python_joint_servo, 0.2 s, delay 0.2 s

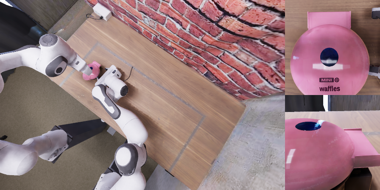R joints -8 90 63 -86 -12 172 -35, 579 280 41, 6 88 -47, 100 -7 -1, 77. L joints 21 12 -10 -128 3 138 53, 525 351 173, -4 0 -100, 0 -100 0, 78. Camera 524 -136 899, 11 8 -99, 58 -81 0
right.servo_j([-0.144, 1.574, 1.106, -1.500, -0.201, 3.003, -0.617])
right.gripper.move(0.077)
left.servo_j([0.366, 0.216, -0.173, -2.241, 0.060, 2.417, 0.932])
left.gripper.move(0.078)

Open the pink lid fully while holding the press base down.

right.servo_j([-0.144, 1.575, 1.106, -1.500, -0.201, 3.003, -0.617])
right.gripper.move(0.078)
left.servo_j([0.367, 0.238, -0.155, -2.354, 0.081, 2.570, 0.920])
